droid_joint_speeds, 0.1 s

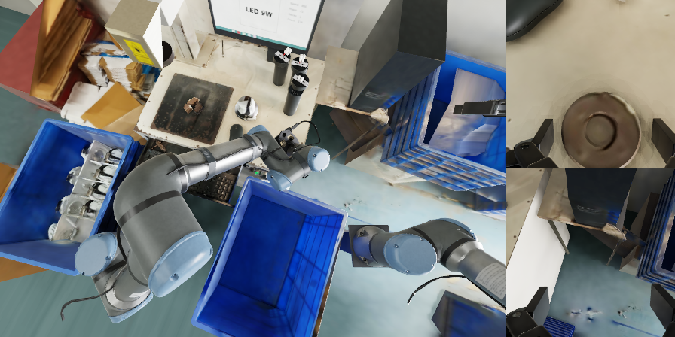R joints -73 -53 -113 -77 82 15, 366 -543 421, 48 -1 -88, -2 -100 1, 87. L joints -145 -134 -82 -58 125 -97, 414 -91 16, 44 37 -82, 64 -76 0, 87. Camera 102 0 868, 24 0 -97, 0 -100 0

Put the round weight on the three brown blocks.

[0.00, 0.00, 0.00, 0.00, 0.00, 0.00, 0.00, 0.01, 0.01, 0.00, 0.01, -0.04, 0.02, 0.48]
